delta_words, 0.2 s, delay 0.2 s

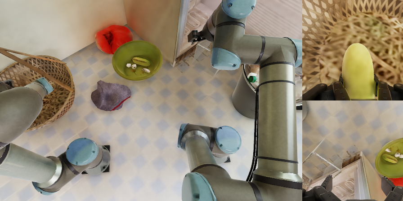R 206 566 570, -3 88 47, -100 1 -8, 87. L -702 895 449, -14 97 22, 90 3 43, 48. Camera 991, -2 89 46, 100 2 0

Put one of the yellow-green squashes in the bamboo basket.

L left 2 down 4 away 1 tipaway 0 close 40
